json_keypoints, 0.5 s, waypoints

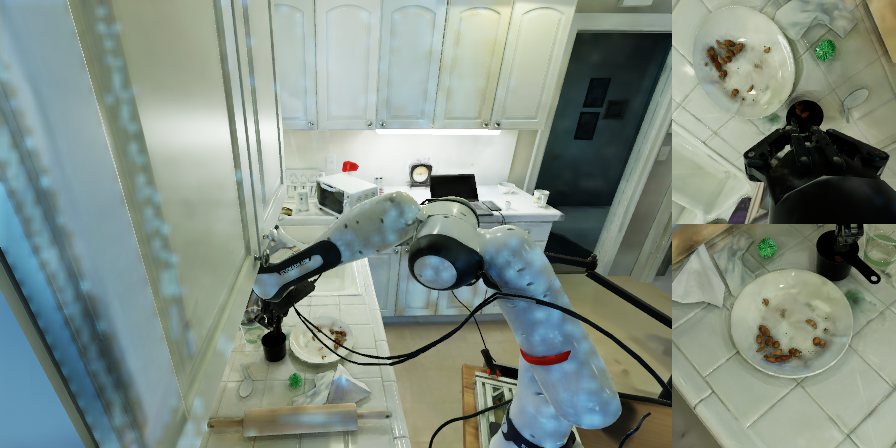R 685 -113 93, 1 -3 -100, 36 93 -2, 17. Camera 286 568 792, 27 -87 -41, -96 -29 0
{"arm": {"points": [684.1, -109.1, 212.8, 678.9, -129.6, 93.3, 692.0, -95.5, 92.4]}}

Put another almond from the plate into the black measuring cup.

{"arm": {"points": [563.5, -190.3, 150.6, 541.8, -261.4, 54.6, 555.3, -231.8, 36.8]}}
